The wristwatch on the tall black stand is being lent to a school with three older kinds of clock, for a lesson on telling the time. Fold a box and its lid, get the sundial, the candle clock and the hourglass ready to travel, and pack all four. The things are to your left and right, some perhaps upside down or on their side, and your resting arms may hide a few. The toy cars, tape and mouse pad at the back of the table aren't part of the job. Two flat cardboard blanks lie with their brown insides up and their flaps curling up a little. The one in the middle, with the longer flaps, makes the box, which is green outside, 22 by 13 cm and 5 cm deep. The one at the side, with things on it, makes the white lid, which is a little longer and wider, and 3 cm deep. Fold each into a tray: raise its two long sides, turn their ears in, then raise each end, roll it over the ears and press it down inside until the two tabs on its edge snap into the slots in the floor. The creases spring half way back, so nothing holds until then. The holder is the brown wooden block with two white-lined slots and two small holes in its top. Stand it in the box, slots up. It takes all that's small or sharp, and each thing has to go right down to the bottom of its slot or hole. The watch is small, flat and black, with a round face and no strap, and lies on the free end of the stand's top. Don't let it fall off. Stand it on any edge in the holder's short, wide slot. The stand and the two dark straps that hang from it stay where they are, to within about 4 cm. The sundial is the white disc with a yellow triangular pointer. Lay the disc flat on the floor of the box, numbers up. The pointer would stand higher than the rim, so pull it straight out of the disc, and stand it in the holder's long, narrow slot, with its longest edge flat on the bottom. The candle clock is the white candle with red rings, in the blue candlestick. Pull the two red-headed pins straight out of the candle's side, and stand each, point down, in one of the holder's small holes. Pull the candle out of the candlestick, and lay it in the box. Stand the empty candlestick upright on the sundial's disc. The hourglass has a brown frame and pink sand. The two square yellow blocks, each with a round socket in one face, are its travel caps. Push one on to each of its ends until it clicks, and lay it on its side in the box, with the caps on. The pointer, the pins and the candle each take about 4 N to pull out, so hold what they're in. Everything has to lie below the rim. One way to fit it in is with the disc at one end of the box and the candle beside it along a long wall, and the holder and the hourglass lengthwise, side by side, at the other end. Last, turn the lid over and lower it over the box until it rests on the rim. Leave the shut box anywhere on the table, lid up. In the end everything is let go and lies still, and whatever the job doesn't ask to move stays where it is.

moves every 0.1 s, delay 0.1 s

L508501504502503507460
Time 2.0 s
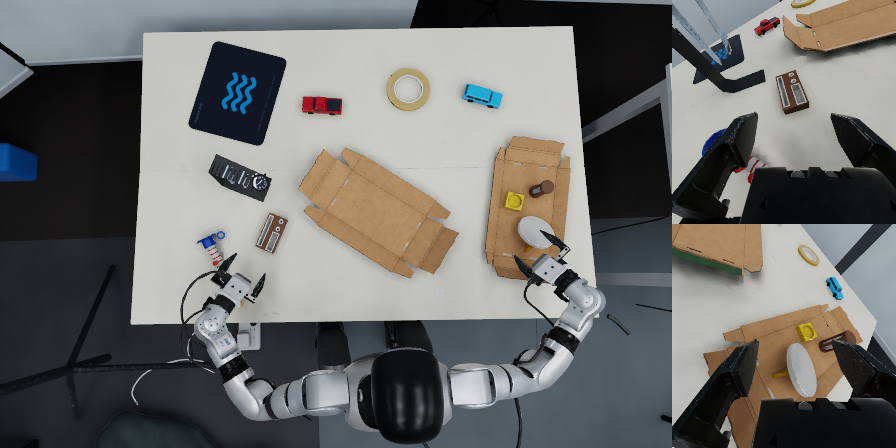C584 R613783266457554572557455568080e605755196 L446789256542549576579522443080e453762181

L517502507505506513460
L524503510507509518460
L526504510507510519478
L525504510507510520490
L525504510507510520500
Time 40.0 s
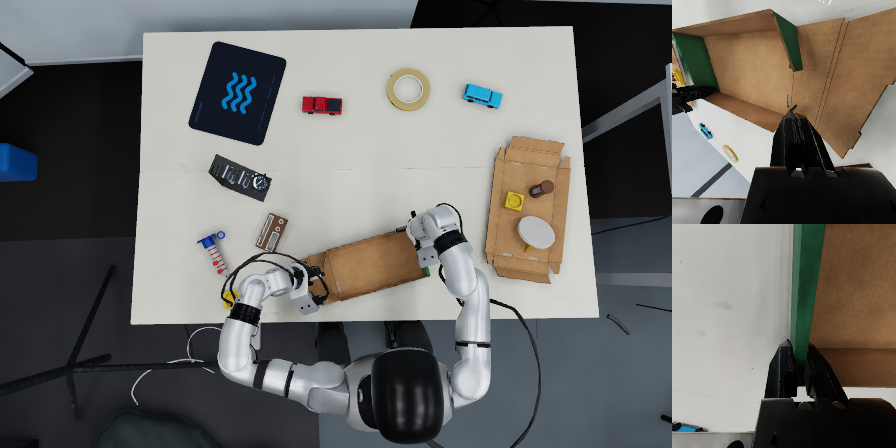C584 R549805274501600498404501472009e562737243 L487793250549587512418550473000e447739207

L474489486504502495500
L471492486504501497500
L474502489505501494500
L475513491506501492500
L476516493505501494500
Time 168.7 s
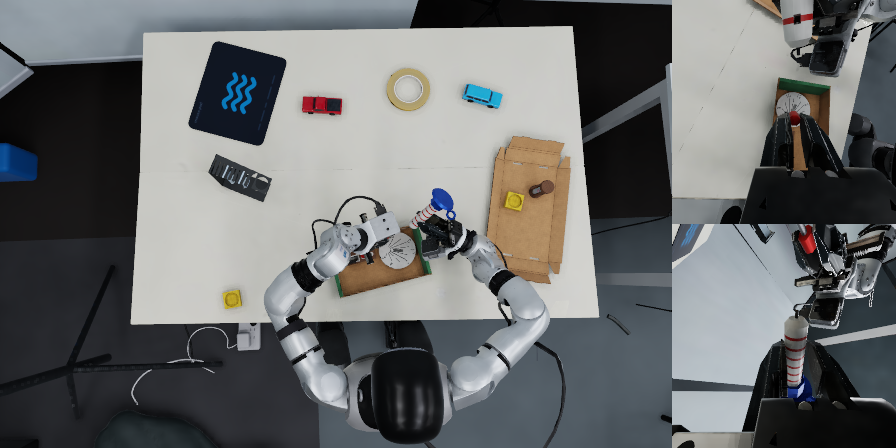C584 R541753279416461537489445417022e596742227 L528770268562578510533485407010e471738236

L491533491500503516491
L493527493501503512491
L494526492500503512491
L492526494501502513491
L492527493501502514491
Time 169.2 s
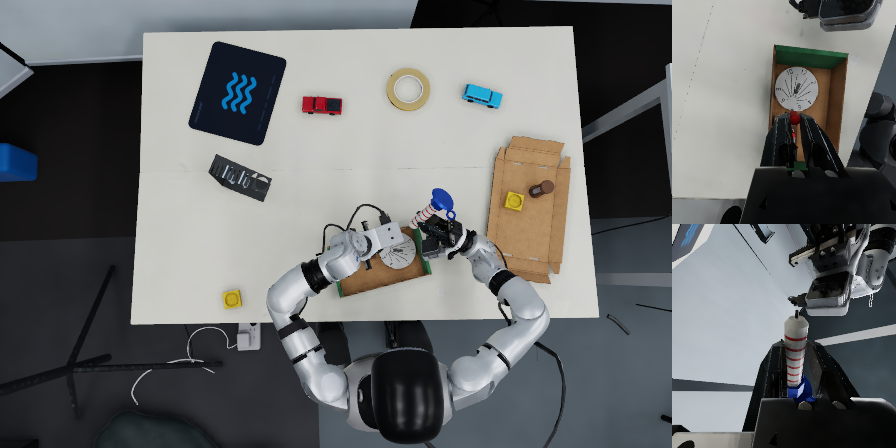C584 R541753279416461537489445417022e596742227 L525781264546588507530492405010e472738237

L493518496501502509491
L494515497501501507491e502497501
L495514497501501507491e502496501
L497514496500501506491
L497513497499501505491
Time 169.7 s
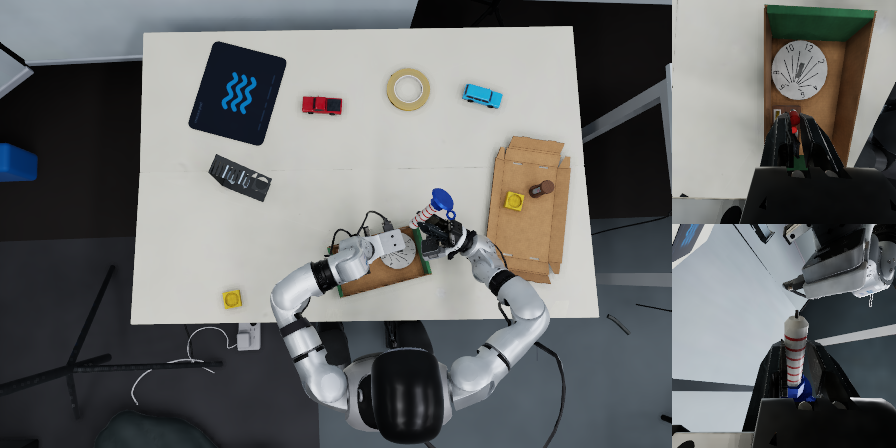C584 R541753279416461537489445417022e596742227 L522788262533594507528498404010e474738238

L497511498500501504491
L497510498500500504491
L497509499501500504491
L497510499500500505491e504497502
L497508499500500504491e503495502
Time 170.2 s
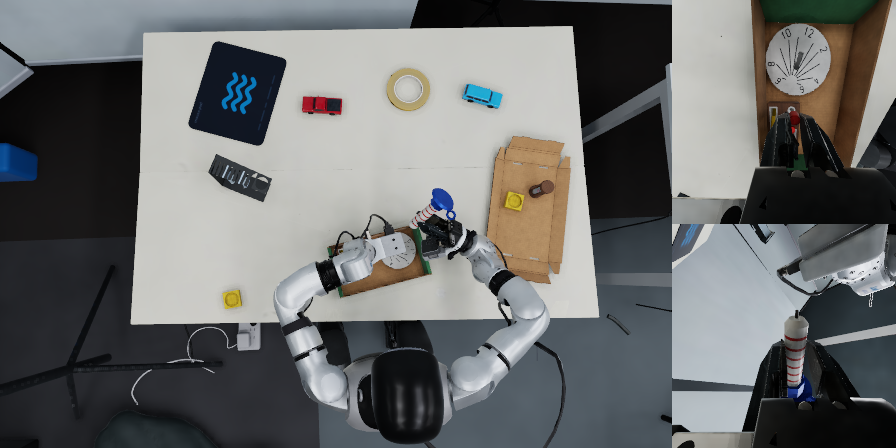C584 R541753279416461537489445417022e596742227 L521792261527596507526499404010e476739238

L500505499
L500504499
hold
hold
hold
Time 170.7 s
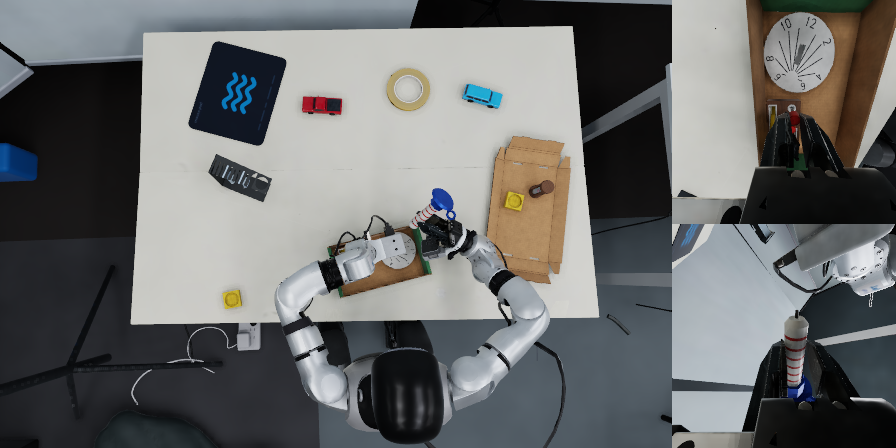C584 R541753279416461537489445417022e596742227 L521794261525597506526499403010e477737239

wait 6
L499502499
L498504498500498501491
L499504498
L499502499
L500502500e501494501
L500503500e501494501
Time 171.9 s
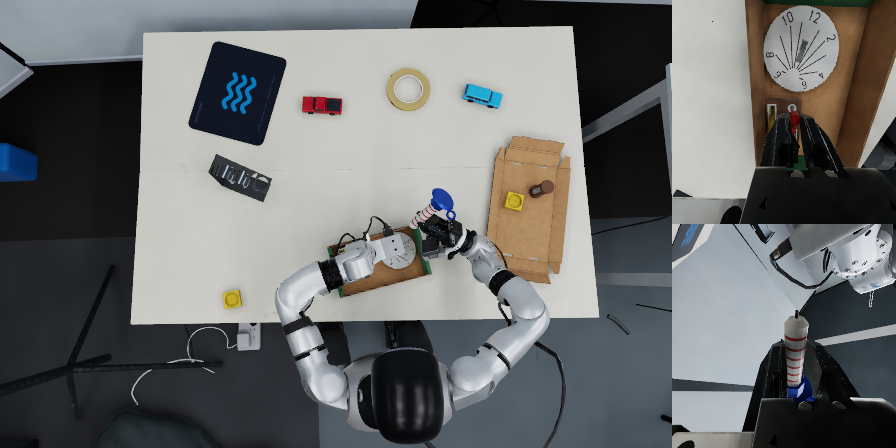C584 R541753279416461537489445417022e596742227 L520795260524597507528500404010e477739238

L500505499
L498507500
L499507500
L499508501
L499507501
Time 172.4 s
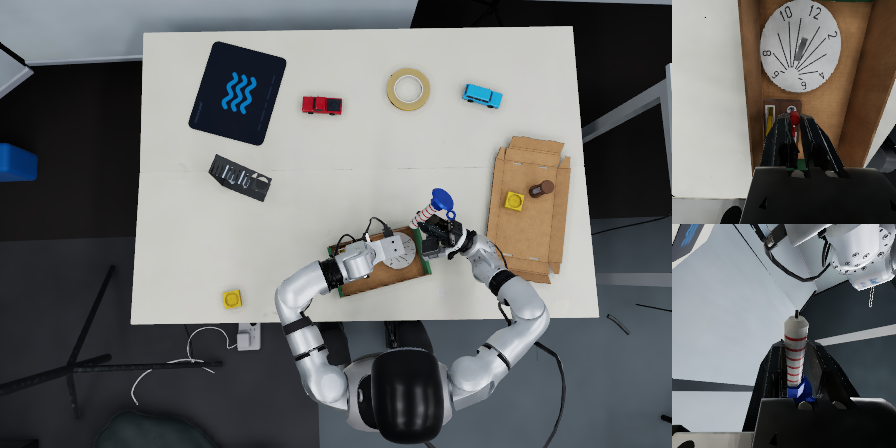C584 R541753279416461537489445417022e596742227 L521798260524597506528499404010e477738238

L499504501
L499502501
hold
hold
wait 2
L500500500500500501540
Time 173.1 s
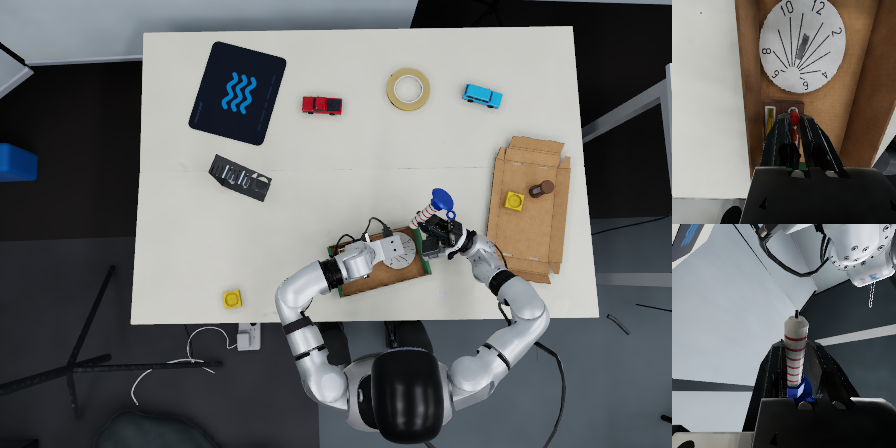C584 R541753279416461537489445417022e596742227 L520799260524597507528499404010e477739238

L500500500500500501540
L499500500500500501534
L499499501500500500514
L500499500
hold
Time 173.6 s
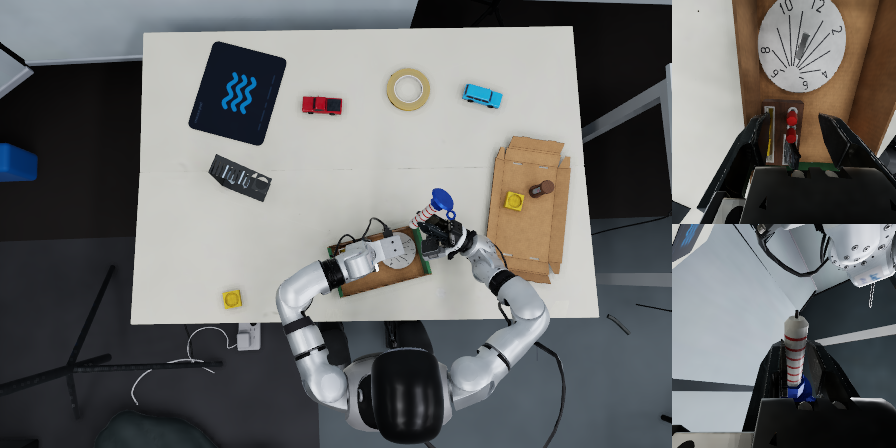C584 R541753279416461537489445417022e596742227 L520800260523597506528499404053e477739238

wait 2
R495497499493496501490 L497488500
R490494497486494501490 L495477499
R487492496481492500490 L492467494502503498500
R486493494480492501490 L492464490505505497500
R489496495485494501490 L495473491504505497500
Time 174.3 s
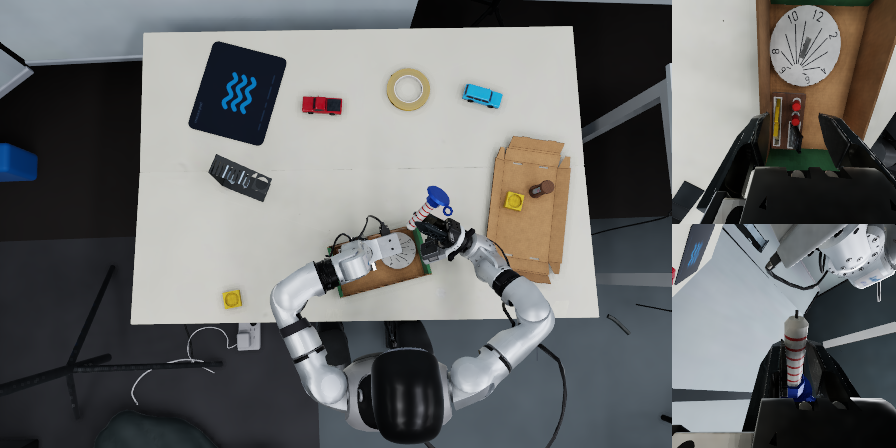C584 R539750279413467537493434425022e597738227 L517791261524596510528503404053e474734237

R489496495484494501490 L499480491508508496500
R488493496482493500490 L498483493513511494500
R486491495479492501490 L498481495517513492500e472489480
R485492494478492501490 L500481496518514492500e474490478
R485492493478492501490 L501481497518514492500
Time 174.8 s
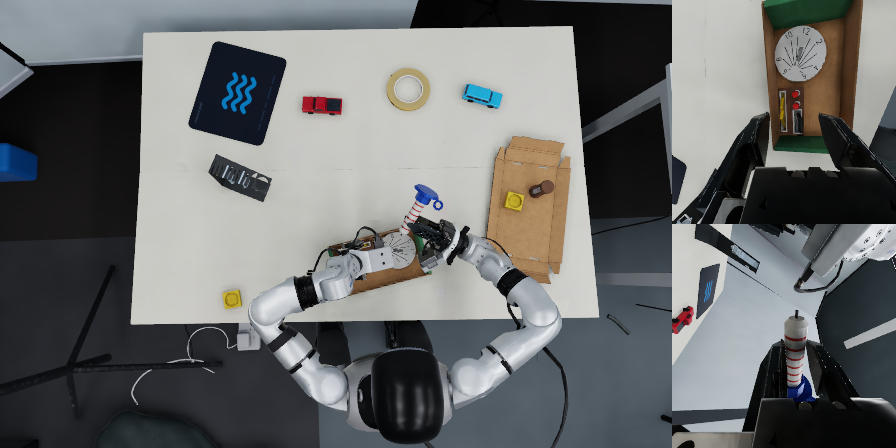C584 R534748277410476535500418443022e597732226 L514781259534591523517518403053e463729231

R485491493478492501490 L501482498518514492500
R485491494478492501490 L502482500518514492500
R485490494478492501490 L502481502518515492500
R485489494478491501490 L503480503518515492500
R485489494478491502490 L502480504519515492500
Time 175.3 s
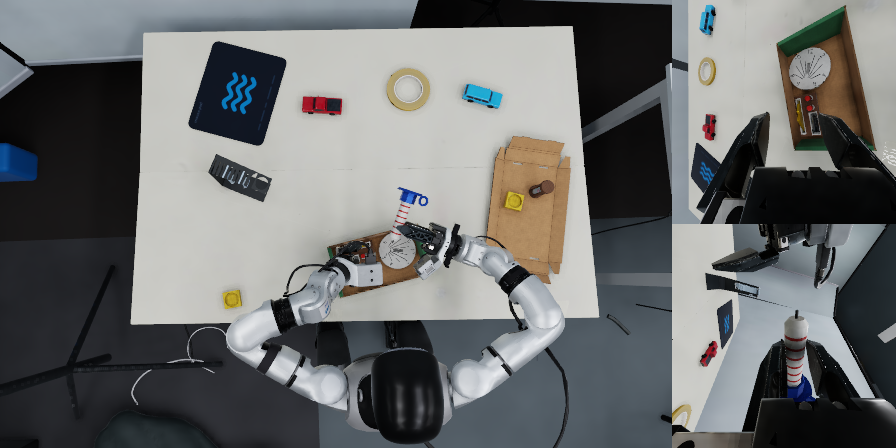C584 R527744274406486530505404472022e596728227 L513772260550578539504543410053e453727219

R485489494478492502490e495500505 L503480505519514492500
R486489494478492502490e495500505 L503480506518514492500
R485485494479492503490 L503480508518514492500
R485483493479491503490 L501481511518513492500
R490487496486495503490 L501481512518513492500
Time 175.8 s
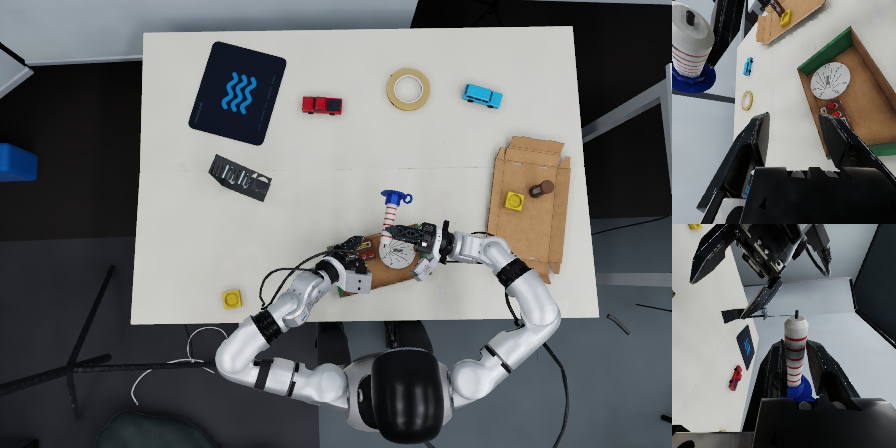C584 R521742271403495522506400504022e594726229 L513762263567558547495566425053e449727210

R496492498493497502490 L500480513518513492500
R498495499 L499480514518512492500
R498495499 L500481515518512492500
R498495499 L501480516519512492500
R498495500 L500479518519512492500
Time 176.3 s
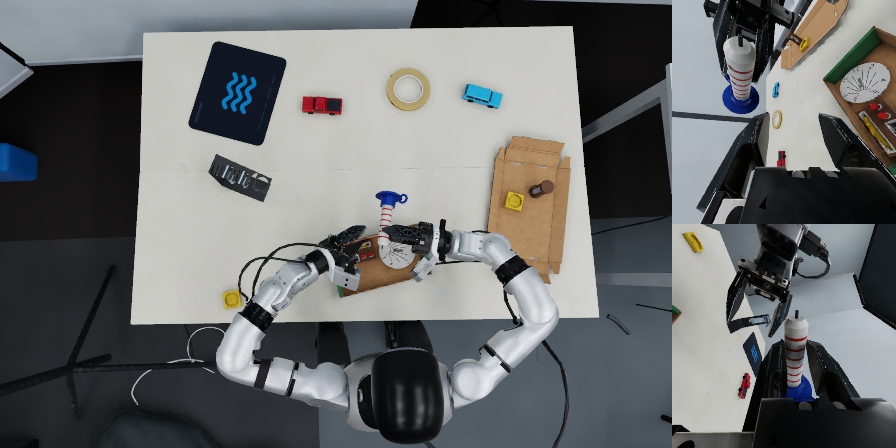C584 R519740270402496519506401513022e593726230 L514754270581536546492585448053e449729211

R498495500 L499480519517511492500
R499497500 L499483518515509493500
R500498500 L498486515512507494500
L498488512509505495500
L498489510507504496500
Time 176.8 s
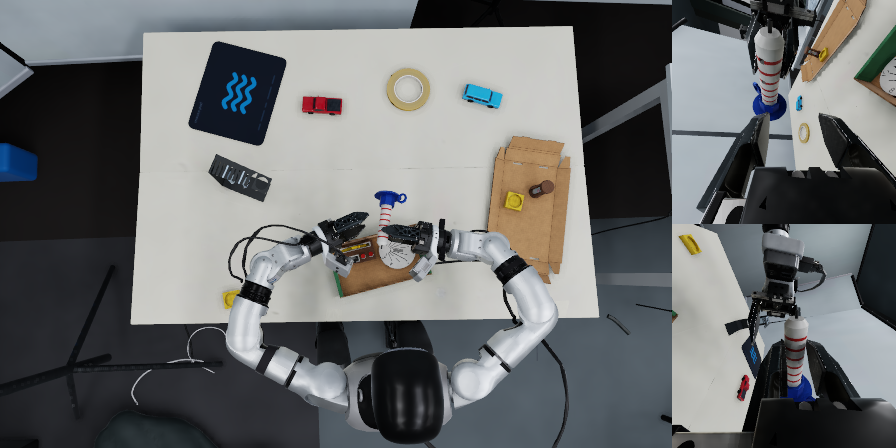C584 R519739270402495518508401513022e593726231 L515747277591518538494595470053e452735219

L498490509506503496500e508511511
L499491508506503497500e508510510
L499492508505503497500
L499492507505503497500
L499492507505502497500
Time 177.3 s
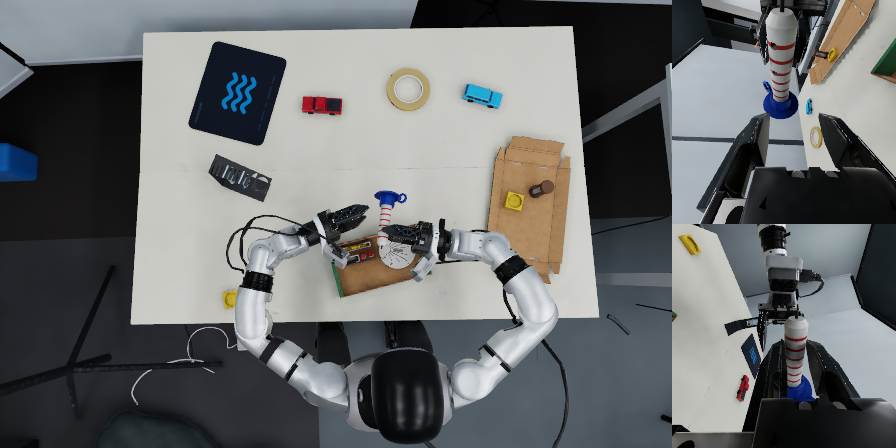C584 R519739270402495518508401513022e593726231 L516744281593511534496598479053e456738224

L498494504503501497500
L499495502
L500496500
L501497500
L501497500
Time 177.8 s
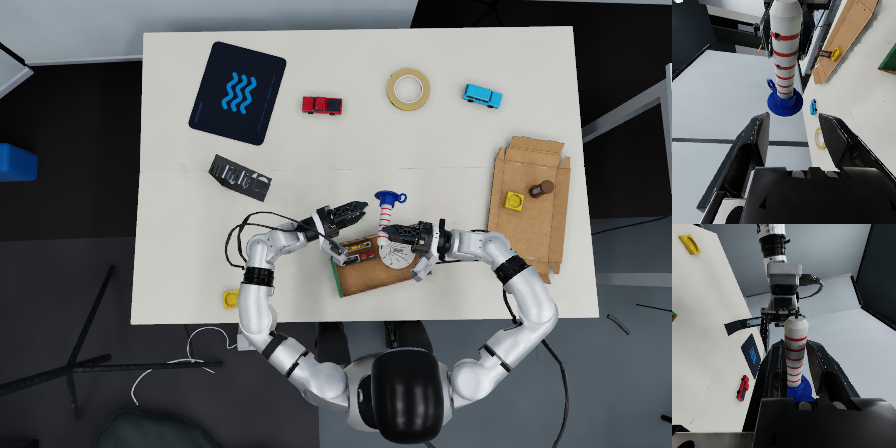C584 R519739270402495518508401513022e593726231 L515743282594509533497598482053e458739226

L500497500
L500497500
L500498500
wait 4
L509498503500499504500
L516496505501499507500
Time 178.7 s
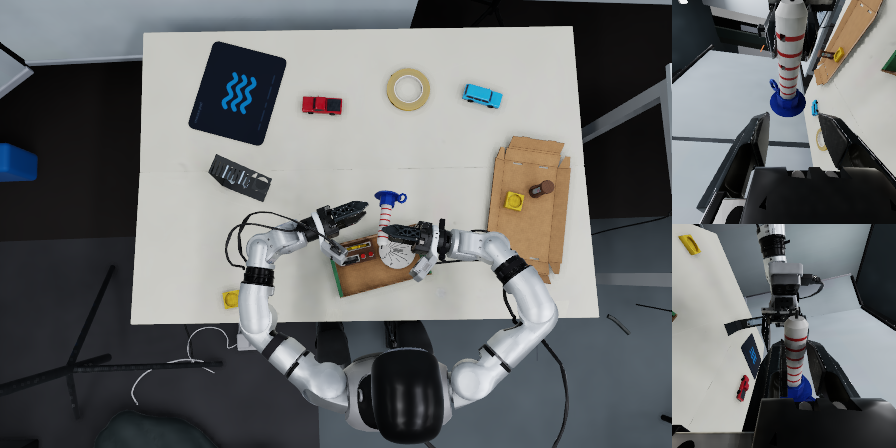C584 R519739270402495518508401513022e593726231 L515742282594508533498598482053e458739226

L518496505500499508500
L515501504500499506500
L513503504500499504500
L512502504
L509501503
